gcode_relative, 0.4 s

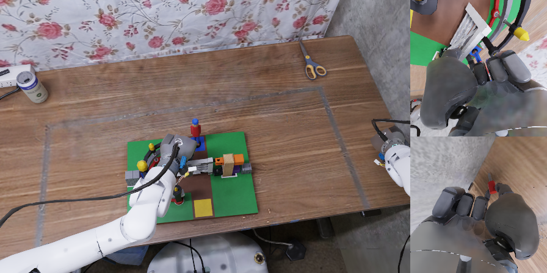R 432 -638 41, -23 -66 -71, -96 28 5, 14, tips -64 -153 223, -62 -176 225, -24 -140 128, -9 -151 127, 10 -155 115. L 488 16 118, 0 1 -100, 100 -7 0, 11, tips -62 162 204, -62 182 206, -31 151 116, -11 156 108, 6 158 101. Camera 112 38 1037, 45 -8 -89, -17 -98 0

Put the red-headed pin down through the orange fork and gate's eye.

T1 G91 G1 X9.6 Y96.1 Z41.6 A16.4 B4.4 C1.7 S0.0
T2 G91 G1 X0.0 Y0.0 Z0.0 A0.0 B0.0 C0.0 S0.0
